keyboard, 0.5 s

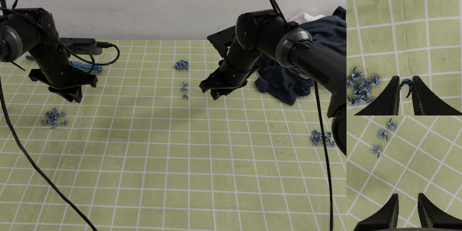R 108 469 513, -17 93 31, 87 0 49, 24. L -236 466 498, 3 97 23, 99 0 -15, 12. Camera 525, -1 73 68, 100 1 0

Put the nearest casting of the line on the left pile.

R> a40 f10 w17 i3 q2 j2 L> a47 f6 s6 k3 q4 x12
